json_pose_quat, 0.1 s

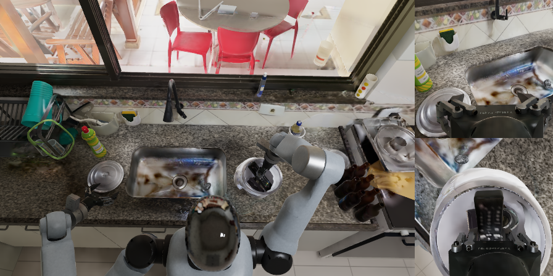R 406 -263 296, -4 12 -99, 73 -68 -11, 44. L 301 461 373, 76 -30 -58, -38 -92 -3, 102. Camera -157 19 1479, 56 -1 -83, 1 -100 2
{"right": {"position": [0.406, -0.263, 0.296], "rotation": [0.063, -0.916, -0.396, -0.003], "gripper": 0.044}, "left": {"position": [0.301, 0.461, 0.373], "rotation": [0.078, 0.870, -0.178, 0.453], "gripper": 0.102}}

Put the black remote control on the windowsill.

{"right": {"position": [0.420, -0.252, 0.330], "rotation": [0.059, -0.916, -0.397, -0.006], "gripper": 0.000}}
